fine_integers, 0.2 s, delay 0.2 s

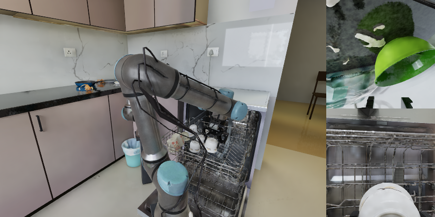R 312 -143 650, -9 12 -99, -64 76 16, 70. L 486 842 933, 88 -4 -46, 24 89 38, 35. Camera -158 -838 1115, 24 92 -30, 97 -26 0
31234,-14298,64959,10582,-29012,-2312,7037,48623,84152,93314,5016,19997,2422,3508

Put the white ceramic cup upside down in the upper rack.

31374,-14493,64752,10580,-28974,-2245,3062,48733,84143,93090,5012,20005,2400,3549
